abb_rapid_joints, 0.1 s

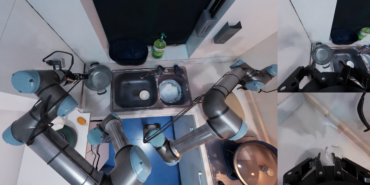R joints -141 -142 -46 -77 85 -185, 414 -971 122, -1 -13 -99, -72 -69 10, 44. L joints -45 -53 -112 -85 70 -138, 373 271 416, 48 0 -88, 0 -100 0, 88. Camera 106 -89 990, 27 0 -96, 1 -100 0
T_ROB_R: MoveAbsJ [-140.9,-141.9,-46.1,-76.7,84.7,-185.2], vmax, fine, tool0;
T_ROB_R: g_MoveTo 44.2;
T_ROB_L: MoveAbsJ [-44.9,-52.6,-111.6,-84.9,70.0,-138.3], vmax, fine, tool0;
T_ROB_L: g_MoveTo 87.6;

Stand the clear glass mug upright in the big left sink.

T_ROB_R: MoveAbsJ [-141.2,-143.9,-48.7,-72.2,84.7,-185.5], vmax, fine, tool0;
T_ROB_R: g_MoveTo 44.7;
